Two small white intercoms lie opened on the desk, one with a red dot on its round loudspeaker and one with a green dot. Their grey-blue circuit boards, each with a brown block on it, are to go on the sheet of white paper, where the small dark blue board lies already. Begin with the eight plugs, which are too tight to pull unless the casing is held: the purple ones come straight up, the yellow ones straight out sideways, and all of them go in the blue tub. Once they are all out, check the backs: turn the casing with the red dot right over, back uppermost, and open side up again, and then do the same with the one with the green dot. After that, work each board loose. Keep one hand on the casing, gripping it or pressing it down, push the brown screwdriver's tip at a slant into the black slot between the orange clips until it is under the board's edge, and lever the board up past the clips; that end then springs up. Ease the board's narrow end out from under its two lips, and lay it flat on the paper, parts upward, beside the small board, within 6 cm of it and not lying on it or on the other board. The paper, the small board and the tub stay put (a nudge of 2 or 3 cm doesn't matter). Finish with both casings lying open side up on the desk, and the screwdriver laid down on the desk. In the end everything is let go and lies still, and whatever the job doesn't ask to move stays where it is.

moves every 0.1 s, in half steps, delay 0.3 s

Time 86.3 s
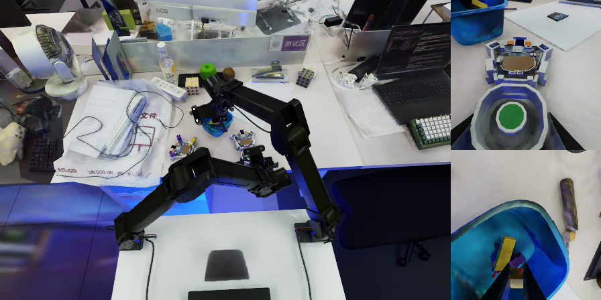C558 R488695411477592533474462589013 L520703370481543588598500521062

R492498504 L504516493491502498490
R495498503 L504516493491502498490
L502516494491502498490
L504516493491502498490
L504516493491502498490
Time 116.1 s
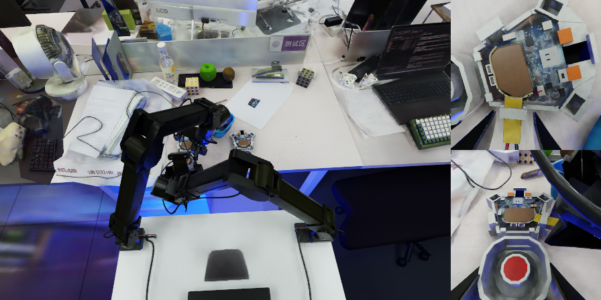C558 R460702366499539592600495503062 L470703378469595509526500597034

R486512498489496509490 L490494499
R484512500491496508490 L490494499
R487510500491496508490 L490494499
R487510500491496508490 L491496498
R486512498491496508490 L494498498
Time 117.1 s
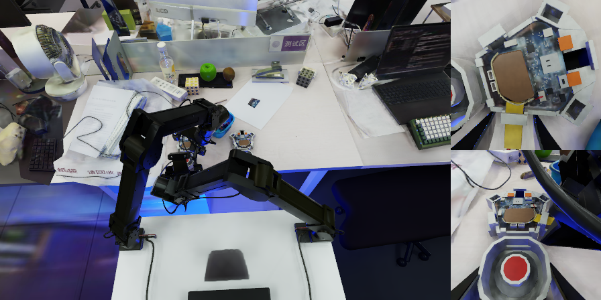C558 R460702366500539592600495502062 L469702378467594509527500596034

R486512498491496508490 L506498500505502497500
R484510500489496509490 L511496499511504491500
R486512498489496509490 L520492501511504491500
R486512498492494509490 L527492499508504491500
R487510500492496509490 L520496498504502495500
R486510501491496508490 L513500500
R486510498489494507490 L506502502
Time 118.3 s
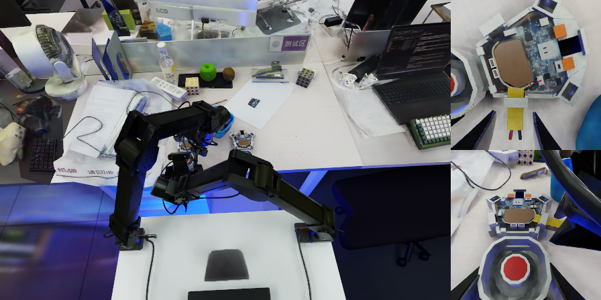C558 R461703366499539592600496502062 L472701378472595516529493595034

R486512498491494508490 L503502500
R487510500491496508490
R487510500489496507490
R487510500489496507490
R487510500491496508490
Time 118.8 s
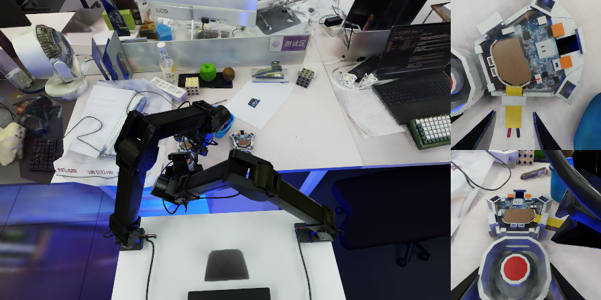C558 R460703366499539592600496502062 L472701378472595516529492595034

R487510500491496508490
R486510498492496506490 L500500500500500500466
R486510498492496506490 L500500500500500500466
R487510500492496509490 L500500500500500500481
R487510500492496509490 L500502497500500500488
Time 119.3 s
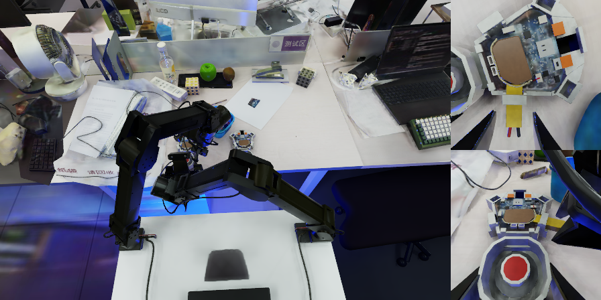C558 R460703366499539592600496502062 L472701378472595516529492595027

R487510500492496506490 L500500497500500500488
R488510498492496506490 L500500497500500500488
R488510498492496506490
R488510498492496506490
R488510498492496506490 L504500495498502499490
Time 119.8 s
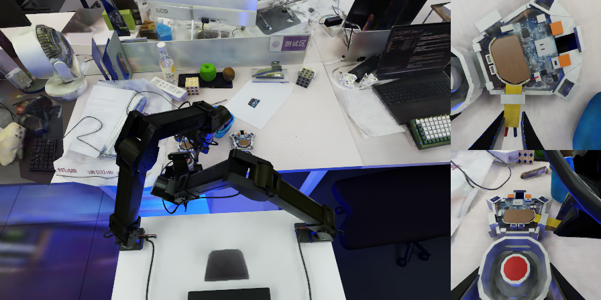C558 R460703366499539592600496502062 L472701378473595517529492595013

R488510498492496506490 L510500495498502496490
R488510498492496506490 L516498493500504494490
R488510498492494506490 L523498491499506492490
R488510498492494506490 L533498492499506489490
R486510498490494505490 L543496489499508486490
R486510498490494502490 L556496487498510480490
R486510498490494505490 L565496485498512477490
R481510497489494507490 L575496482496514473490
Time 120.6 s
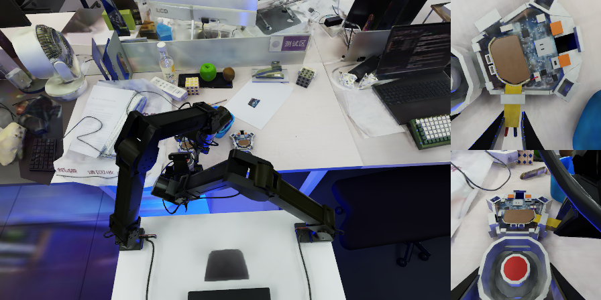C558 R461703366499539592600498502062 L473701378472594518530490595013

R479510498488492508490 L583498479496516471490
R474512497488490508490 L588468488496512465490
R470512495487490510490 L592436499494508461490
R465512494486488514490 L584402534496502458490
R470512493487490515490 L543384573505494470490
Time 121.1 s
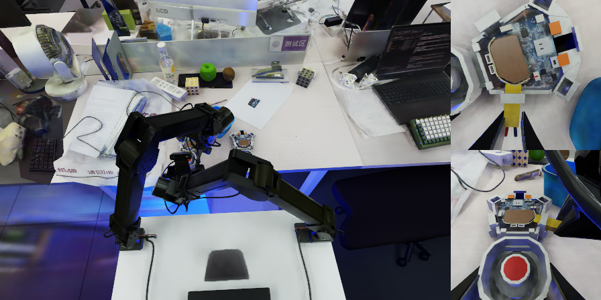C558 R463702367503537593600494499062 L476700378476595521533488594013

R477510491489492509490 L513432605506488474490
R482508490490494505490 L513486618505490473490
R486508491492494504490 L514544601503494474490
R490508494493494502490 L513572581507496477490
R491508492495496503490 L511566552507500485490
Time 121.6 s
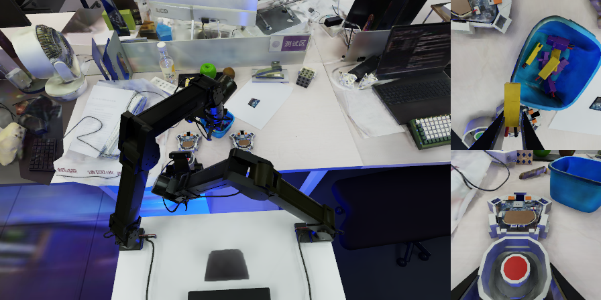C558 R461703367499539592600498502062 L491682392504598521525479594013

R492506494494496500490 L511548533508502491490
R495506493494496500490 L509516521508502494490
R495506493494496500490 L506502518508500496490
R495506493 L503496515507500498490
R495506493 L501494514
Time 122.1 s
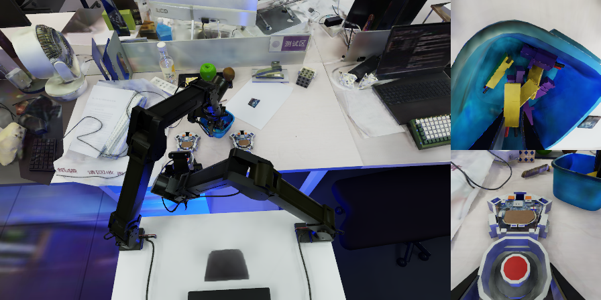C558 R460703367498540591600499502062 L492696403514597521519476595013

R497506495 L501494511
R497506495 L501494511
R495506493 L499496510
R497506495 L499496507
R497506495 L499498504
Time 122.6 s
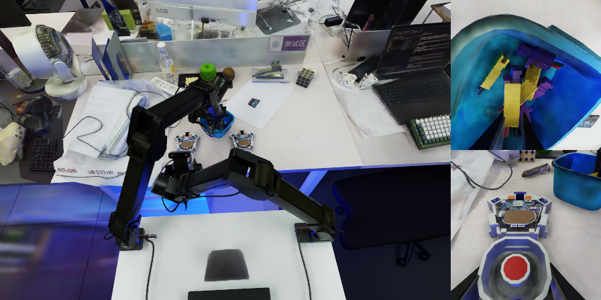C558 R460703367498541591600500503062 L493696404515596523519475595013

R497506495
R497506495
R497506495
R497506495
R497506495 L499498502500500500533
R495506493 L500498500500500500533
R495506493 L500500500500500500525
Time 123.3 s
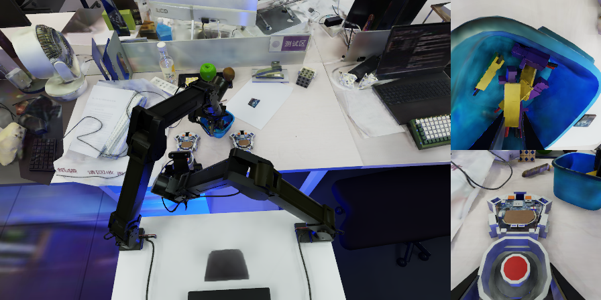C558 R460703367498541591600500503062 L493696405515596524519473594013

R497506495 L500500500500500500506
R497506495
R495506493
R497506495
R497506495 L496488502500514500500
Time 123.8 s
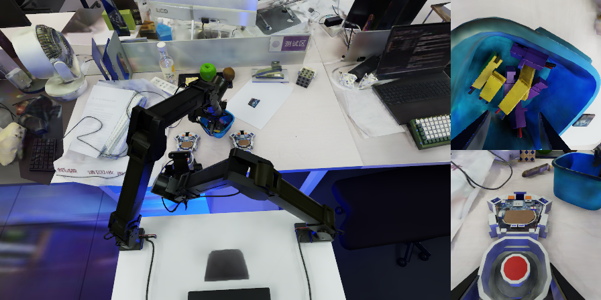C558 R460703367498541591600500503062 L493696405515596524519473594045

R495506493 L493476505503528500500
R498480493495498503490 L486458514511558499500
R500456494496500507490 L476444522518580497500
R519408493495510543490 L469436531528596498500
R538360495501524577490 L466442534535602498500
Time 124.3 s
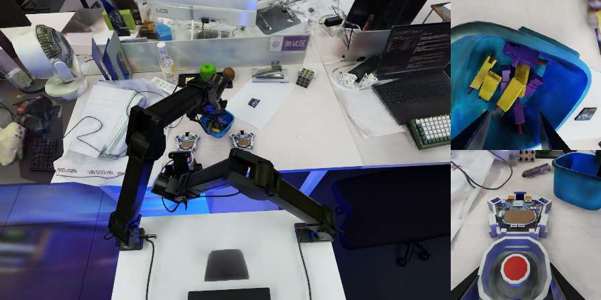C558 R460703367497541591600500503062 L492694406518595524530472591045

R555332507504538603490 L468456535541602501500
R565322516510546616490 L468464538547602500500
R570338520507544619490 L469476539553600503500
R572350524504544619490 L470488542558598502500
R562358532503542620490 L470508542564594505500
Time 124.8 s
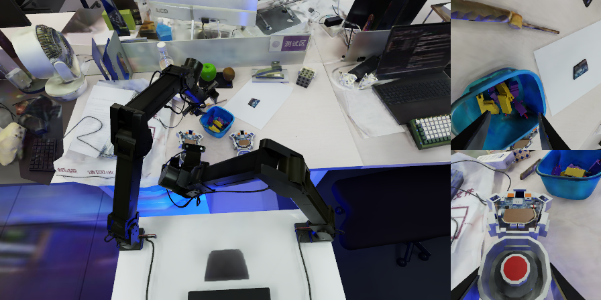C558 R467683361480549585588547493062 L482682416539588525582454534045

R558364536502540622490 L471522541566590506500
R547376547500534623490 L474536541572586508500
R540382555500532623490 L475542539574584508500
R525390566499526625490 L483542535573576509500
R516394574498522626490 L488540529569568508500
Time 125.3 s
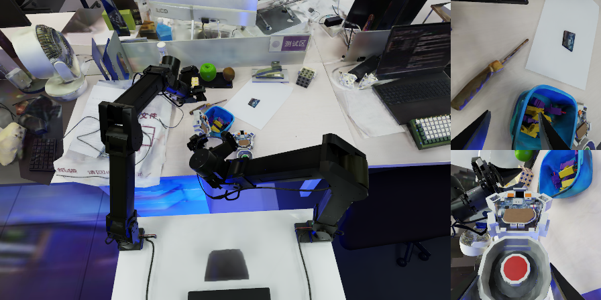C558 R477662363463535586529592475062 L473683425554578530582458461045

R502400585499516628490 L498532521553548505500
R494410591499512628490 L505526512537532503500
R479414600502504628490 L510512506520518498500
R472410602505498630490 L509502502508510496500
R474414593507492621490 L508498499503506497500
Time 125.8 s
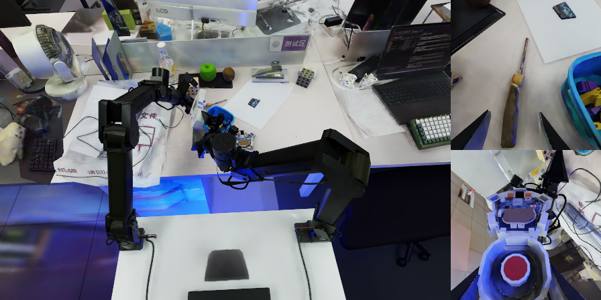C558 R476649377452506588448579467062 L467694431565567536553494415045

R481416581510488613490 L507498498501504496500
R495420556510492587490 L507498498
R508424533508494565490 L508498496
R518436515505500541490 L510500498
R529450512504508527490 L506500500
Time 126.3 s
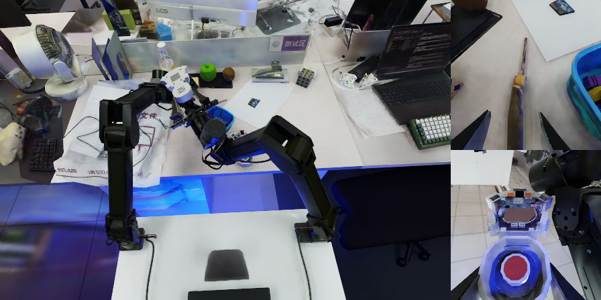C558 R463641398454469583411521459062 L467695432566566537549500413045

R533460510503512521490
R533462510502512520490
R535462511502512520490
R535462511502512520490
R529466509503510515490
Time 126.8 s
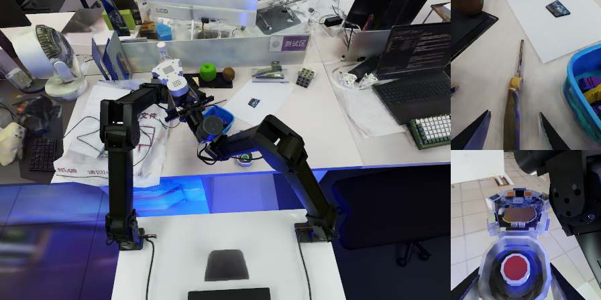C558 R461637400454461580412509454062 L469695432567565535547499412045

R519476505502506510490
R510484501502504507490
R504492498
hold
hold
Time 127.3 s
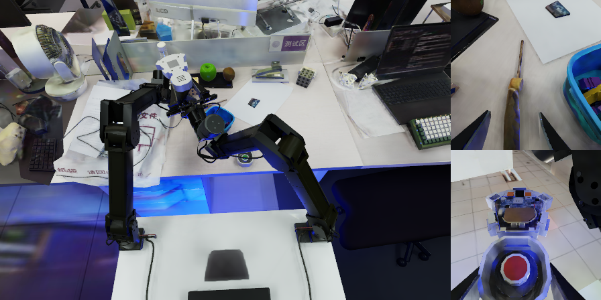C558 R465633401461457582409502458062 L469695432568565535547499412045

hold
R501512496503502484490
R505522491507506470490
R515538479518510439490
R521550468528514414490
R531556461535514399490
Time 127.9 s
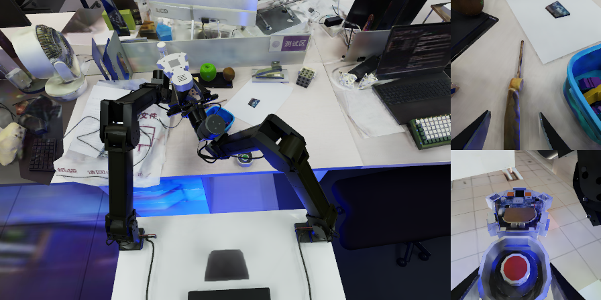C558 R465633401461457582409505460062 L469695432568565535547499412045

R534558453539512394490
R535562449545506391490
R534566447548502394490
R531570448551498394490
R533574449552494395490
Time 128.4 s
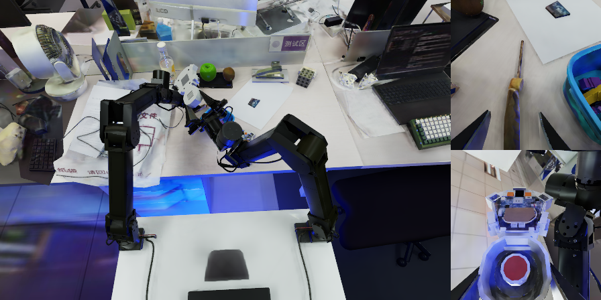C558 R473644392444472578432569475062 L469695432568565535547499412045

R528576451556488396490
R527580455560482398490
R521584460561474403490
R517586462562470405490
R510592467563462410490
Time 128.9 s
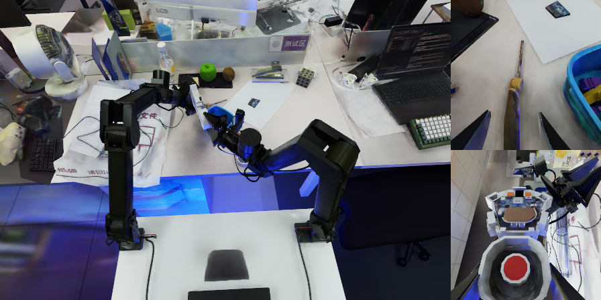C558 R482658379426496567504599510062 L469695432568565535547499412045

R507594470566456412490
R502602476568448419490
R497608479567444423490
R493612484565438435490
R492610485563436444490
